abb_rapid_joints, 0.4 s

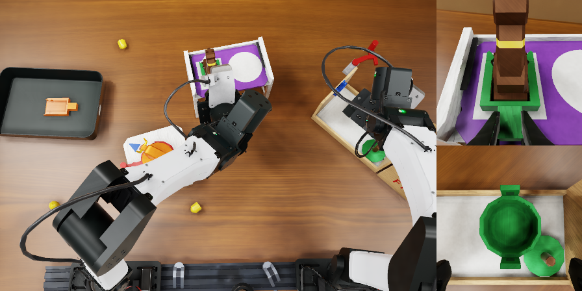R joints -8 86 56 -35 18 33, 333 -343 118, 35 -35 -87, -71 -70 -1, 91. L joints -43 106 63 -1 -47 -34, 405 24 140, 86 17 -48, 19 -98 -1, 18. Camera 29 22 903, 30 0 -95, -1 -100 0
T_ROB_R: MoveAbsJ [-7.8,86.1,55.9,-34.9,17.8,33.0], vmax, fine, tool0;
T_ROB_R: g_MoveTo 90.7;
T_ROB_L: MoveAbsJ [-43.3,105.8,63.1,-1.1,-46.7,-34.1], vmax, fine, tool0;
T_ROB_L: g_MoveTo 17.5;

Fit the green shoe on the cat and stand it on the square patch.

T_ROB_R: g_MoveTo 92.0;
T_ROB_L: MoveAbsJ [-43.3,105.8,63.0,-0.6,-46.5,-34.1], vmax, fine, tool0;
T_ROB_L: g_MoveTo 30.3;
